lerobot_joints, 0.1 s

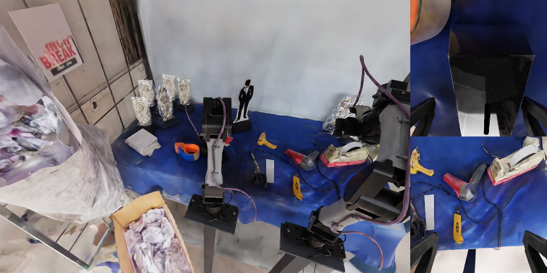R joints -13 74 91 -78 -6 -12, 278 -237 313, 49 -1 -87, 1 -100 1, 90. L joints 16 106 67 -54 0 -53, 300 277 50, -4 -1 -100, 93 -36 -3, 90. Camera -369 103 765, 71 24 -66, 32 -95 0
{"right_j1.pos": -13.0, "right_j2.pos": 74.2, "right_j3.pos": 90.9, "right_j4.pos": -78.0, "right_j5.pos": -6.0, "right_j6.pos": -12.3, "right_grip.pos": 100, "left_j1.pos": 16.0, "left_j2.pos": 105.6, "left_j3.pos": 67.4, "left_j4.pos": -53.8, "left_j5.pos": 0.1, "left_j6.pos": -52.7, "left_grip.pos": 100}

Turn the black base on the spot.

{"right_j1.pos": -13.0, "right_j2.pos": 74.2, "right_j3.pos": 90.9, "right_j4.pos": -78.0, "right_j5.pos": -6.0, "right_j6.pos": -12.3, "right_grip.pos": 100, "left_j1.pos": 15.9, "left_j2.pos": 107.0, "left_j3.pos": 65.8, "left_j4.pos": -49.5, "left_j5.pos": 0.0, "left_j6.pos": -52.3, "left_grip.pos": 100}
